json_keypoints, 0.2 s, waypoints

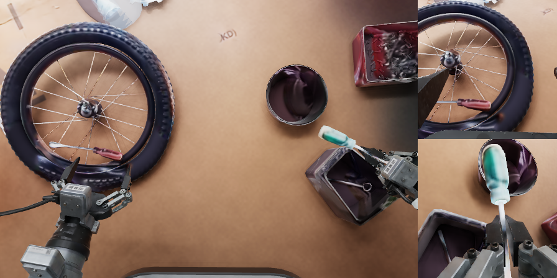R 327 -321 204, 49 35 -80, 84 -44 33, 6. L 306 211 231, 81 -11 -58, -15 -99 -2, 101. Camera 294 3 847, 9 0 -100, 0 -100 0
{"right": {"points": [268.6, -362.9, 299.8, 316.3, -315.6, 199.4, 338.5, -327.2, 208.0]}, "left": {"points": [209.4, 225.0, 300.4, 296.7, 151.4, 229.4, 315.5, 271.3, 232.0]}}

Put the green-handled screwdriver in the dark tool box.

{"right": {"points": [234.0, -396.7, 304.9, 271.4, -359.9, 196.5, 289.6, -365.5, 202.7]}}
